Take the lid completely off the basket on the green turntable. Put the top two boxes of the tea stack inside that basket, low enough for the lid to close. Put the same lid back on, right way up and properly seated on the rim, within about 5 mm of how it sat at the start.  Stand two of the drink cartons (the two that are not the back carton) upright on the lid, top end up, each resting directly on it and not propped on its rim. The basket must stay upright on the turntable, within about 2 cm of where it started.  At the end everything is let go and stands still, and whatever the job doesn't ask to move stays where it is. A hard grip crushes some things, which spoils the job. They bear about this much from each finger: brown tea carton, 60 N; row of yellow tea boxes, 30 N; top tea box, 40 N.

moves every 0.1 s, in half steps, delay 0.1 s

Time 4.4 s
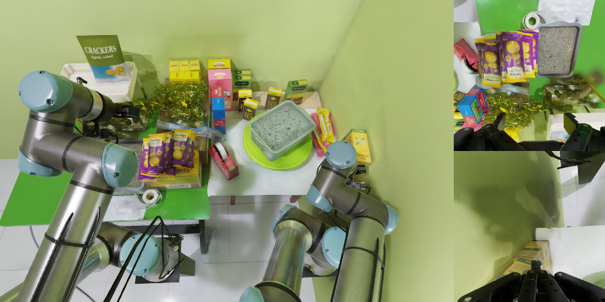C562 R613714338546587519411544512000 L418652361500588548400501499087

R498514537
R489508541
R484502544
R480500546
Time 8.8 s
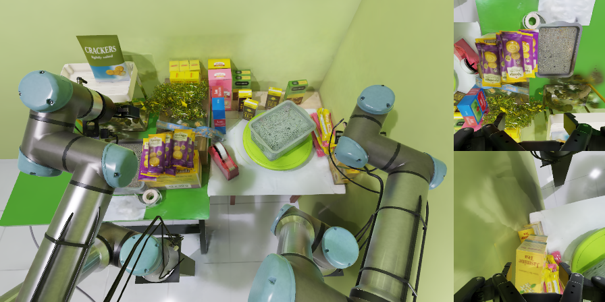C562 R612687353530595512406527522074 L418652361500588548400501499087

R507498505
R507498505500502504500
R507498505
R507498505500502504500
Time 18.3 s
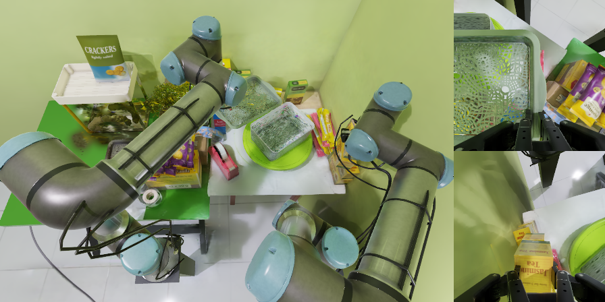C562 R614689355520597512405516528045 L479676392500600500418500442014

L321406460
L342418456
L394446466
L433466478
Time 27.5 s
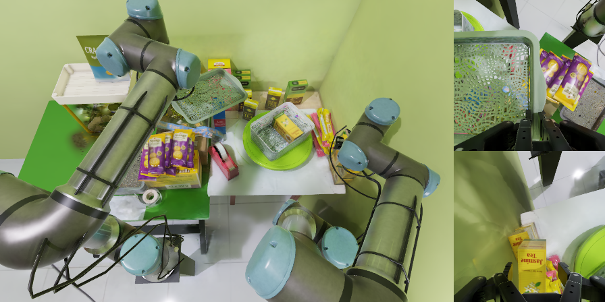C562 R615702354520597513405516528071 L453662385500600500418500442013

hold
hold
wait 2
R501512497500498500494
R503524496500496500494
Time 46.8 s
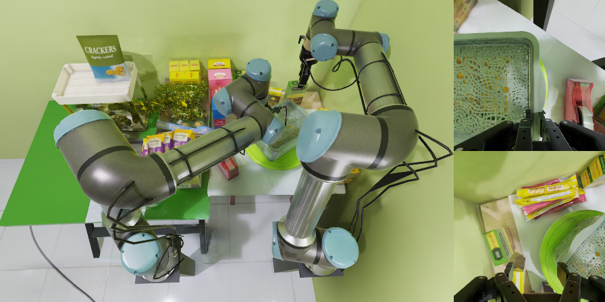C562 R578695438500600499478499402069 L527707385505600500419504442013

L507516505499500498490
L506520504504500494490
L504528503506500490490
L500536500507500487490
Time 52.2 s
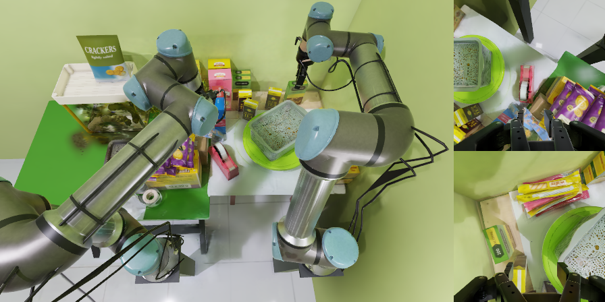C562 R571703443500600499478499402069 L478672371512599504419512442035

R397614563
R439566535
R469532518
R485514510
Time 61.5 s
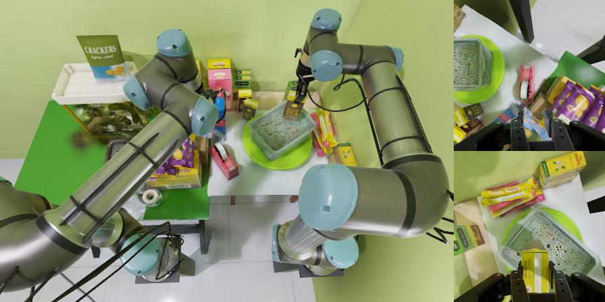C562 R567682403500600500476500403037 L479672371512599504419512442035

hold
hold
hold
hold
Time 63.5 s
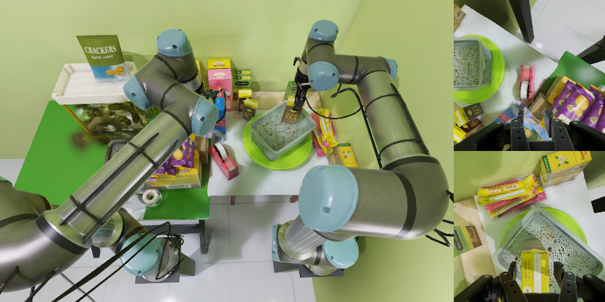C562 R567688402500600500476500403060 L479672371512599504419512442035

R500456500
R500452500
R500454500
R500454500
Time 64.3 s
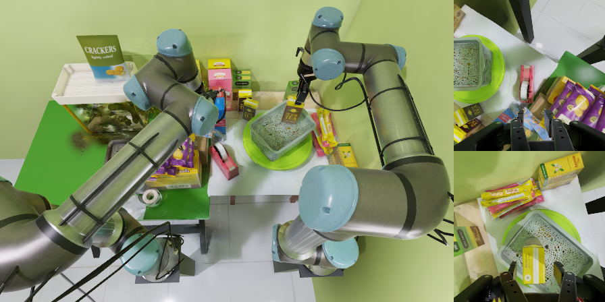C562 R567679402500600499476499403060 L479672371512599504419512442035

R499450498
R499450498
R500450500
R500448500
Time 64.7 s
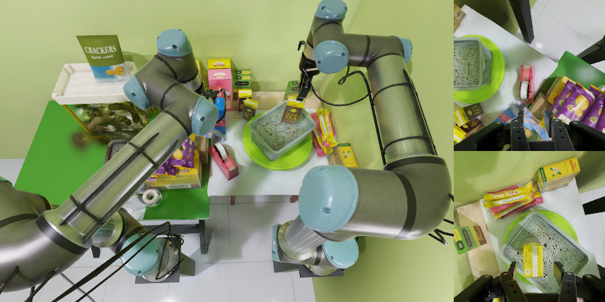C562 R567673402500600499476499403060 L479672371512599504419512442035

R500448500
R499448498
R499454498
R499466498
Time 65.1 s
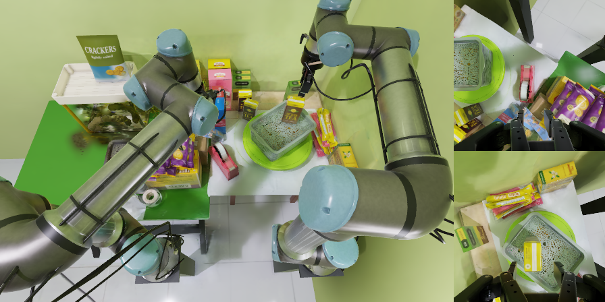C562 R567667402500600500476500403060 L479672371512599504419512442035

R500478500
R500486500
R498492501
R500496500
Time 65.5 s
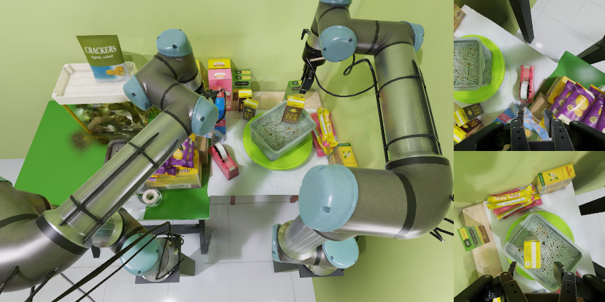C562 R567664402500600500476500403060 L479672371512599504419512442035

R500496500
hold
R487518518500502500500
R453572566500506500500
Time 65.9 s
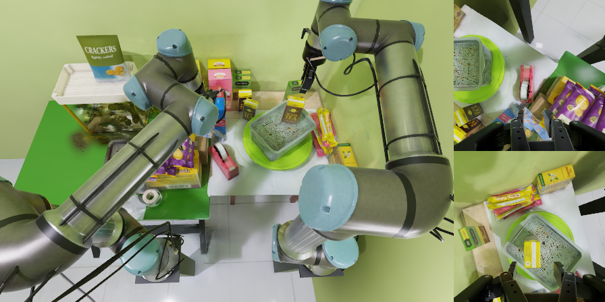C562 R567664402500600499476499403060 L479672371512599504419512442035

R402650621500512500500
R407642614503512501500
R362706639503516501500
R389666600500514500500
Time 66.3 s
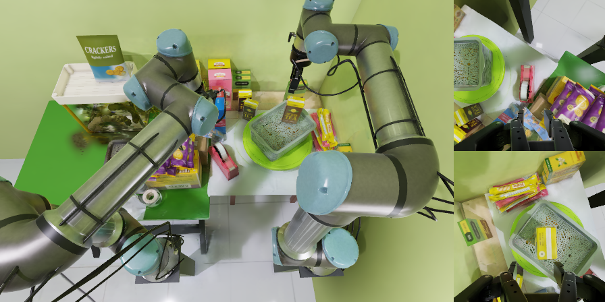C562 R558679415500600500471500404060 L479672371512599504419512442035

R353714608500516500500
R384666576500512500500
R366692572500514500500
R381670553500512500500
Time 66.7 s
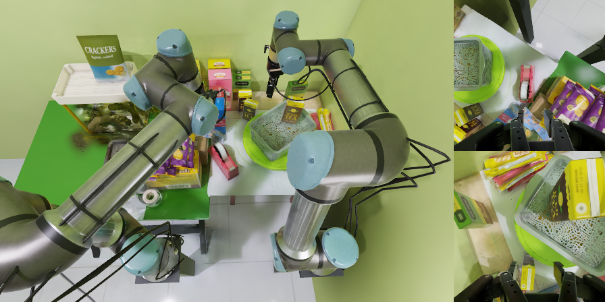C562 R542701427500600500466500406060 L479672371512599504419512442035

R409630537500510500500
R439588522500506500500
R467550510
R484526504
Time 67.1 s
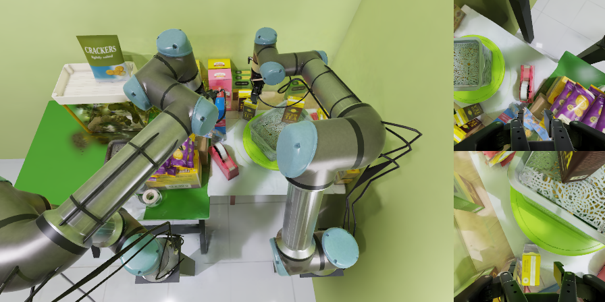C562 R532716431500600500462500407060 L479672371512599504419512442035

R494514501
R498508501
R500504500
hold
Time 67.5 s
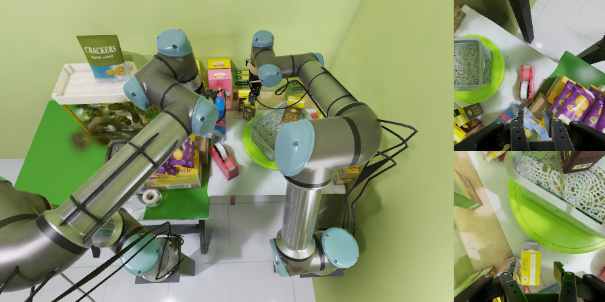C562 R531717432500600500462500407060 L479672371512599504419512442035

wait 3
R502510504500502500500
R502520508500504500500
R502532513500506500500
R503530510500506500500
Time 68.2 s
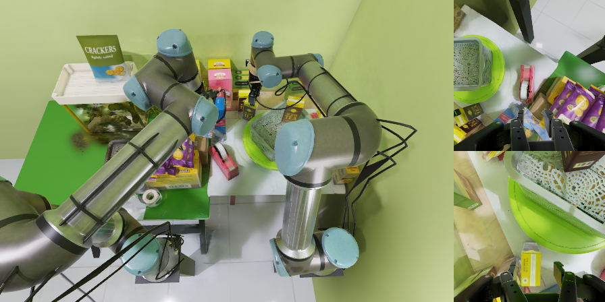C562 R531719432500600500461500408060 L479672371512599504419512442035

R502534508
R503534505
R502536504
R502536504
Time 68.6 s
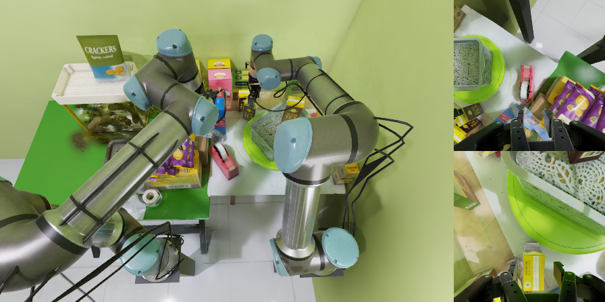C562 R531723433500600500460500408060 L479672371512599504419512442035

R503534501
R503532501
R503530501
R503528501
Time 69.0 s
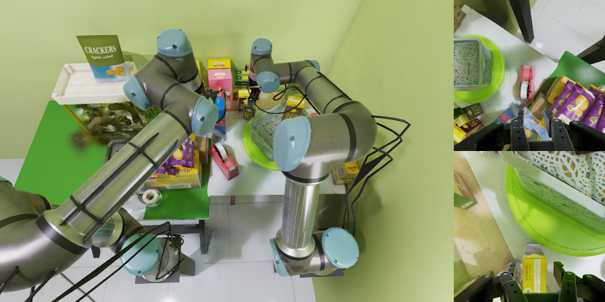C562 R531726433500600500460500408060 L479672371512599504419512442035

R501524502
R501518502
R501512502
R501506502500500500460
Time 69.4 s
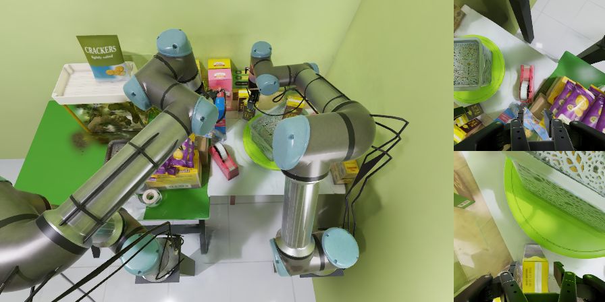C562 R531729433500600500460500409060 L479672371512599504419512442035

R500504500500500500460
R502502499500500500460
R502502499
R502500499500500500464
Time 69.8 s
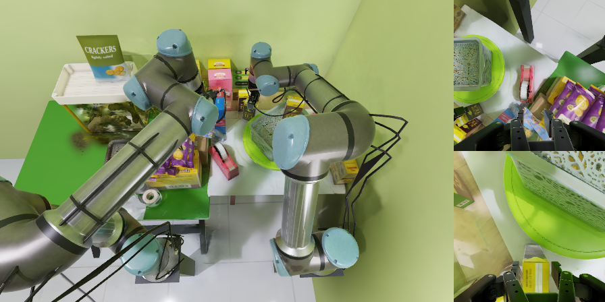C562 R531730433500600500460500409039 L479672371512599504419512442035

R500500500500500500479
R500488500500500500486
R500476500500500500486
R500464500500500500486
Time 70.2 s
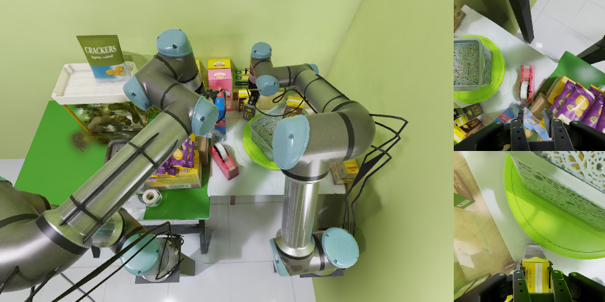C562 R531730433500600500460500409032 L479672371512599504419512442035

R500462500
R501464502
R500474500
R500482500
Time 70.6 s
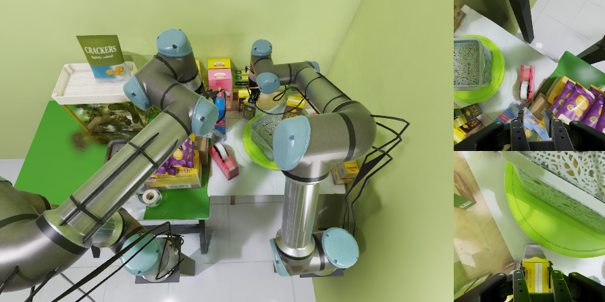C562 R531727433500600500460500409032 L479672371512599504419512442035

R498488501
R499490503
R499490503
R499492503
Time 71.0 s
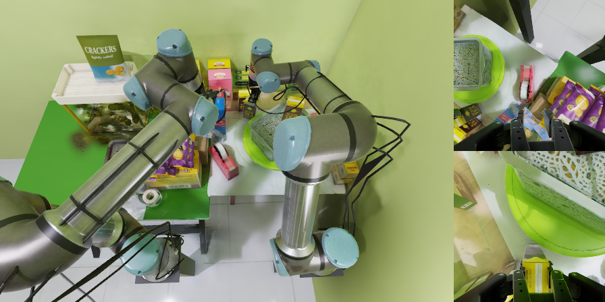C562 R531726433500600500460500409032 L479672371512599504419512442035

R500494500
hold
hold
hold
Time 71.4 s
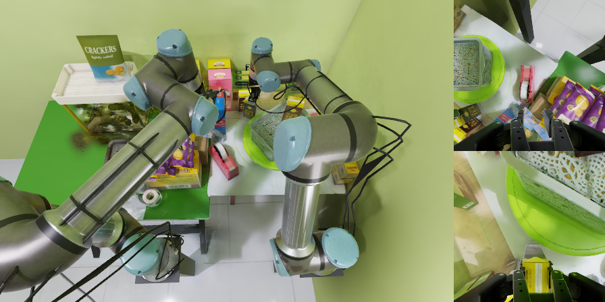C562 R531725433500600500460500409032 L479672371512599504419512442035

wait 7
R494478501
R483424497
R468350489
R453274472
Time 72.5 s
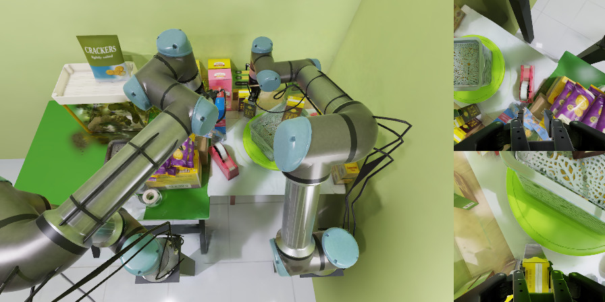C562 R530721433500600500460500409032 L479672371512599504419512442035

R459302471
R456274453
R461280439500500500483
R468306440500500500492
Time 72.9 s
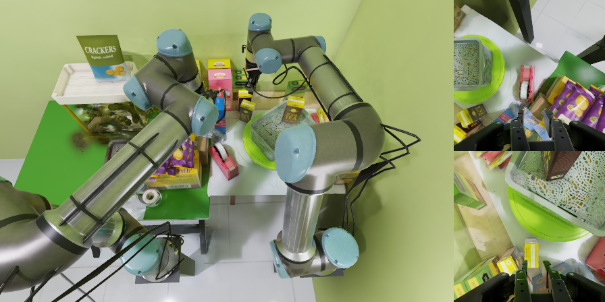C562 R525695429500600500460500409020 L479672371512599504419512442035

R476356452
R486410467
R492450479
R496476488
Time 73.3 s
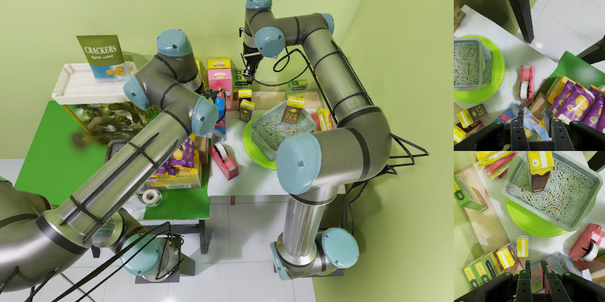C562 R523678424500600500460500409018 L479672371512599504419512442035

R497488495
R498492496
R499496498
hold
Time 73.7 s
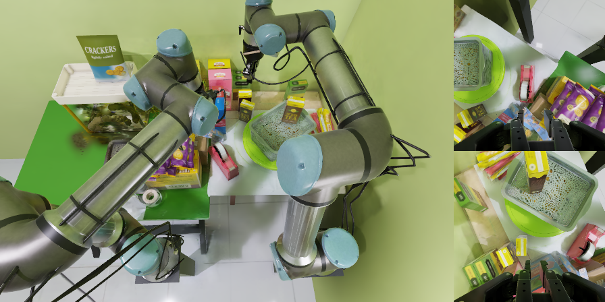C562 R522677423500600500460500409018 L479672371512599504419512442035

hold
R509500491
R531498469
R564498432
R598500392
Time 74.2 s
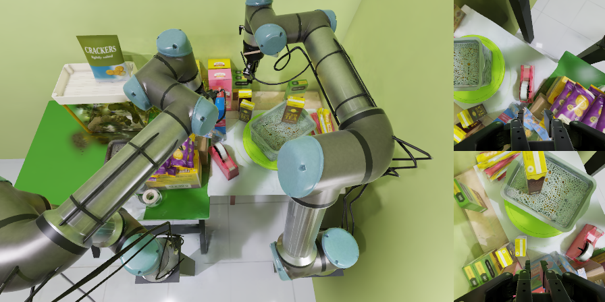C562 R524676421500600500460500409018 L479672371512599504419512442035

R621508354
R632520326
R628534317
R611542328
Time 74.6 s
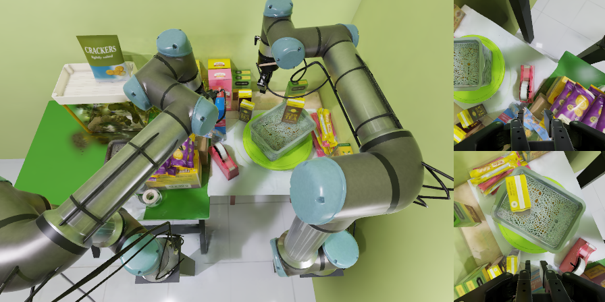C562 R538677403500600500460500409018 L479672371512599504419512442035

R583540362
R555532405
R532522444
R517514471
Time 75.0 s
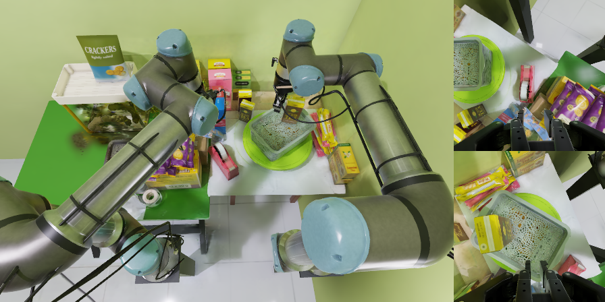C562 R548681387500600500460500409018 L479672371512599504419512442035

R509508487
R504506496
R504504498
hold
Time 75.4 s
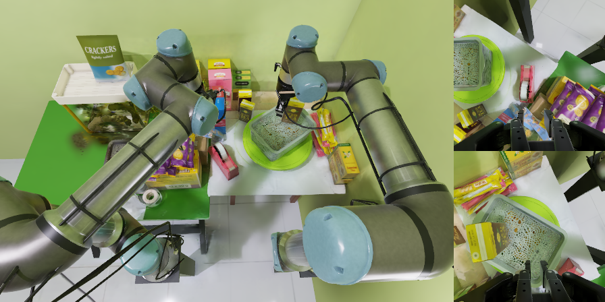C562 R549682386500600500460500409018 L479672371512599504419512442035

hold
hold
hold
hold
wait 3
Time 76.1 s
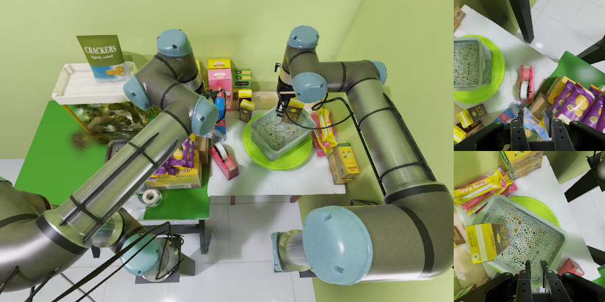C562 R549682386500600500460500409018 L479672371512599504419512442035

hold
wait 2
R500500500500500500540
R500500500500500500540
R500500500500500500540
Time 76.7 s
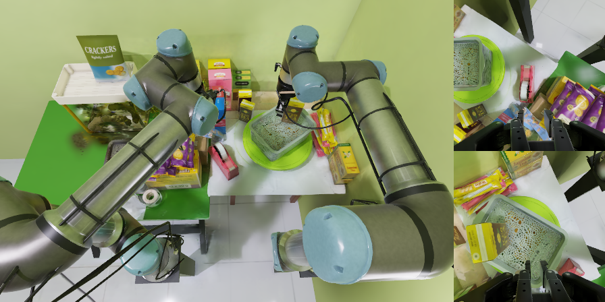C562 R549682386500600500460500409018 L479672371512599504419512442035

R500500500500500500540
R500500500500500500540
R500500500500500500540
R500500500500500500530
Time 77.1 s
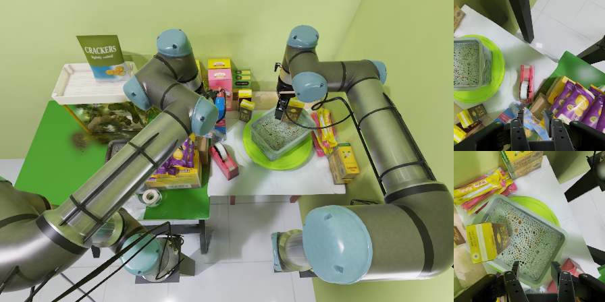C562 R549682386500600500460500409058 L479672371512599504419512442035

R500500500500500500524
R500500500500500500522
R500500500500500500513
hold
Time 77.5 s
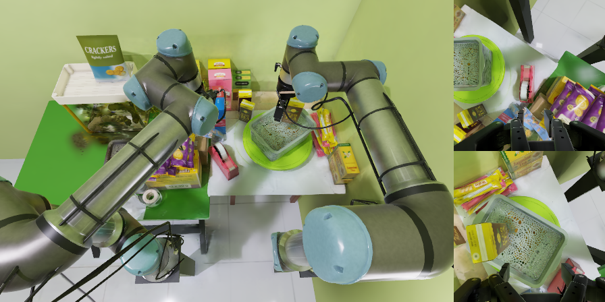C562 R549682386500600500460500409082 L479672371512599504419512442035

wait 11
R499502503500502500500
R497504508500506500500
R493506517500514500500
R490510530500524500500
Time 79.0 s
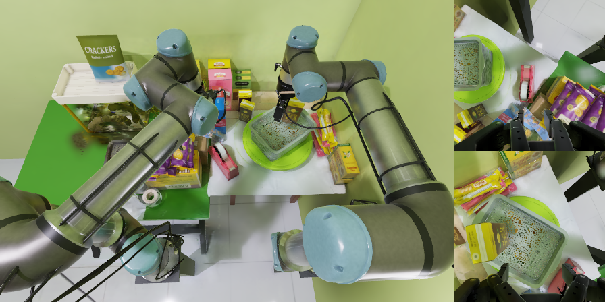C562 R549682386500600500459500409082 L479672371512599504419512442035

R485516541500534500500
R480522553500544500500
R476528564500552500500
R472534572500560500500
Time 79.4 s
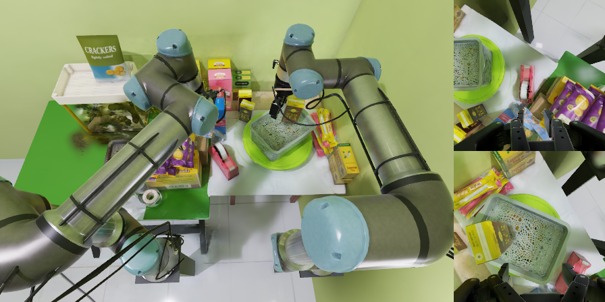C562 R547684390500600500447500415082 L479672371512599504419512442035

R466540580500568500500
R463546586500574500500
R458554590500580500500
R455560592500584500500
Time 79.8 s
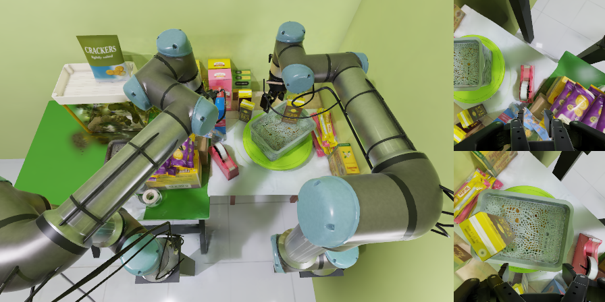C562 R543689401500600500424500435082 L479672371512599504419512442035

R451566594500586500500
R449570595500586500500
R448574593500586500500
R446576590500586500500
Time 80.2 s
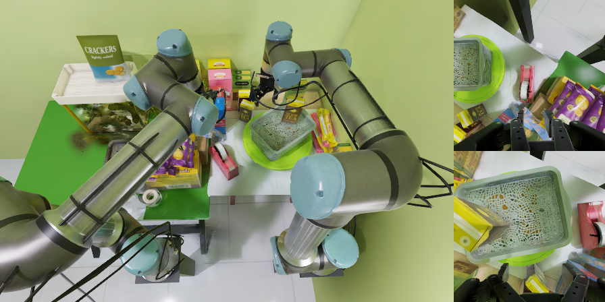C562 R537697412500600499406500466082 L479672371512599504419512442035

R446578585502584499500
R448578580502582499500
R450578574502578499500
R454576568500572500500
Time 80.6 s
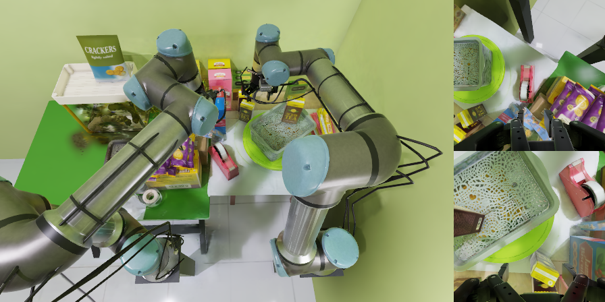C562 R531706422500600500400500500082 L479672371512599504419512442035

R456570560500566500500
R462564553500558500500
R466556544500550500500
R471546535500540500500
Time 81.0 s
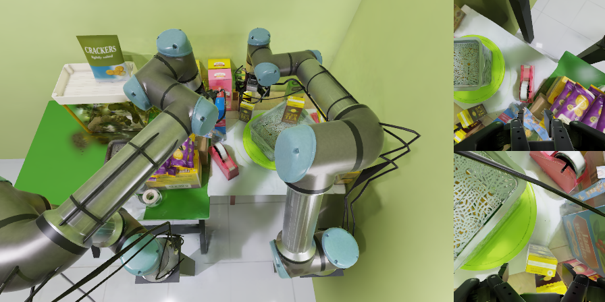C562 R526714429500600500404500527082 L479672371512599504419512442035

R479534526500528500500
R486522516500518500500
R492512511500510500500
R496506506
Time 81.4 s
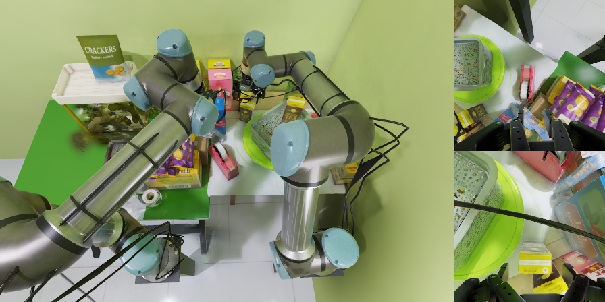C562 R523718432500600499407500537082 L479672371512599504419512442035

R497502504
hold
hold
hold
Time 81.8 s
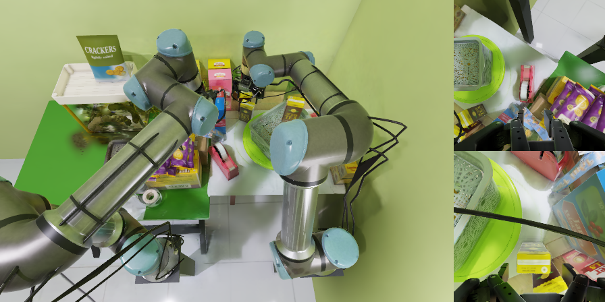C562 R523718432500600499408500539082 L479672371512599504419512442035

hold
R502512499
R502524499
R502536499
R503544496500502500500
R503542496
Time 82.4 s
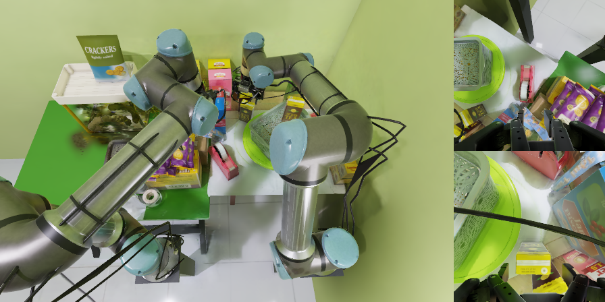C562 R523721432500600500408500539082 L479672371512599504419512442035

R503542496
R504540498
R502538499
R502536499
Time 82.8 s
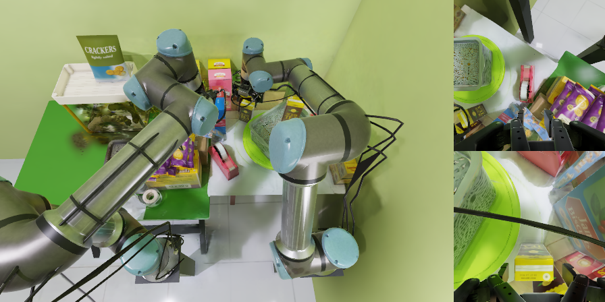C562 R523725432500600500408500539082 L479672371512599504419512442035

R502534499
R504530498
R504528498
R504524498500502500500
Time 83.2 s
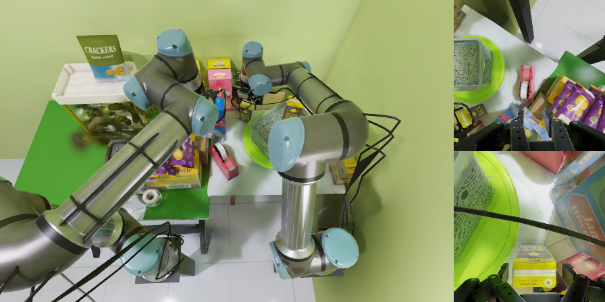C562 R523730432500600500408500540082 L479672371512599504419512442035

R504518498
R504512498
R504508498500502500460
R504506498500502500460
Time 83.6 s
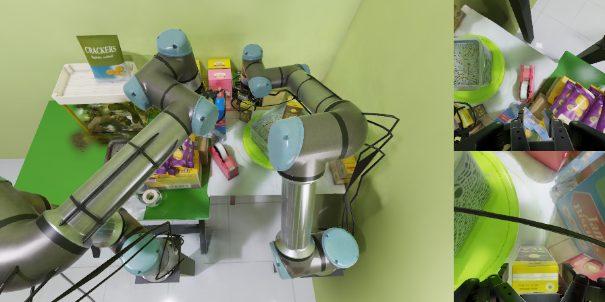C562 R523731432500600500408500540082 L479672371512599504419512442035

R502504499500500500460
hold
R500502500500500500467
R500502500500500500481
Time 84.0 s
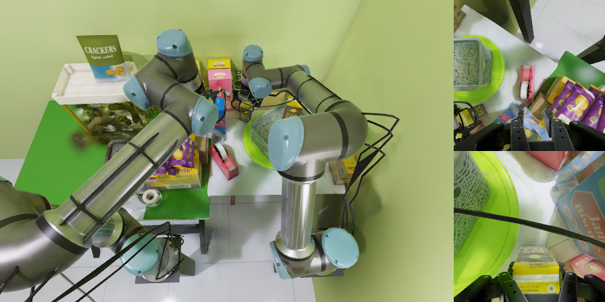C562 R523732432500600500409500541057 L479672371512599504419512442035

R502490499499500498486
R502478499499500498487
R502466499499500498487
R500462500
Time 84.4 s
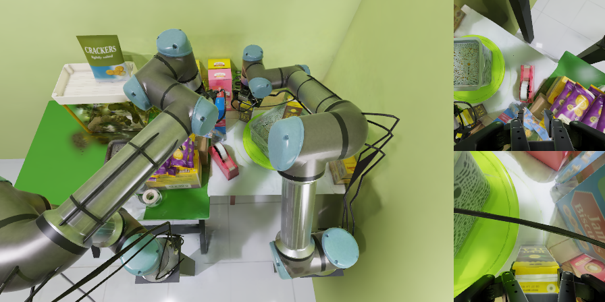C562 R523732432500600500409500541056 L479672371512599504419512442035

R498464501
R498472501
R498482501
R498486501
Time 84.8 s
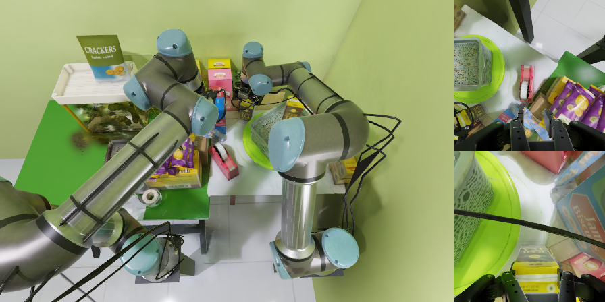C562 R523729432501600500409501541056 L479672371512599504419512442035

R498490501
R498494501
hold
hold
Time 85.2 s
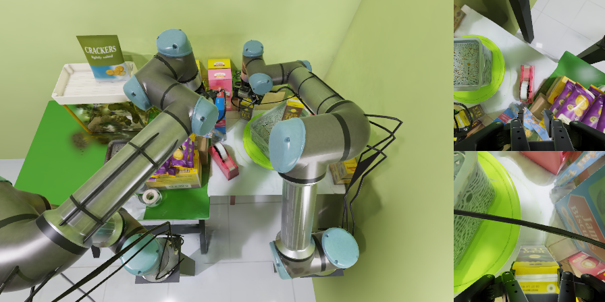C562 R523727432501600500409501541056 L479672371512599504419512442035

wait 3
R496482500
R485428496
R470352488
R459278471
